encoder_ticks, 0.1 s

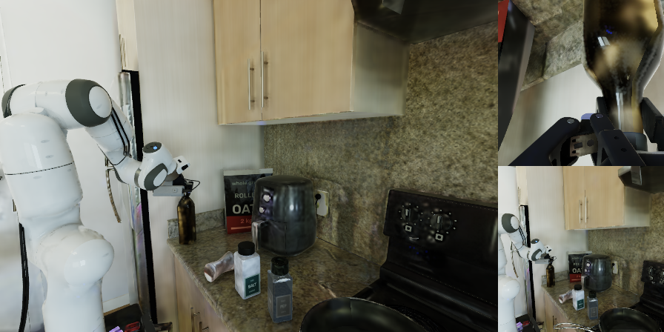R joints 21 -8 26 -144 21 183 -18, 453 418 251, 53 48 -69, -67 74 0, 35. Camera 25 -647 530, 61 78 -14, 79 -62 -2
2285,1958,2341,409,2291,4131,1841,35

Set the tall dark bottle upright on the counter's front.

2294,1956,2331,406,2296,4128,1835,66
